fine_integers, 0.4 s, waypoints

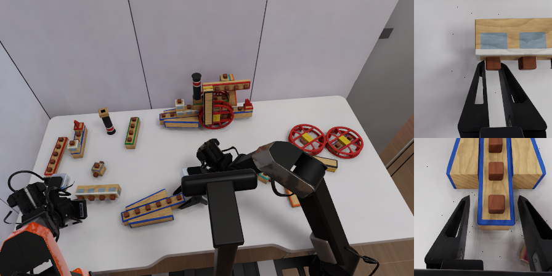R 230 87 23, -22 84 -50, 97 23 -3, 47. L 245 375 51, 67 -13 -73, -11 -99 7, 13. Camera -175 45 830, 62 -7 -78, -11 -99 0
23033,8664,2349,-13721,-17124,-7529,4722,24476,37542,5118,28208,-1172,11075,1328

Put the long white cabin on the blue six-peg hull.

23131,2151,6853,-16848,-15866,-6706,4728,23981,35494,5938,26351,4434,5911,0
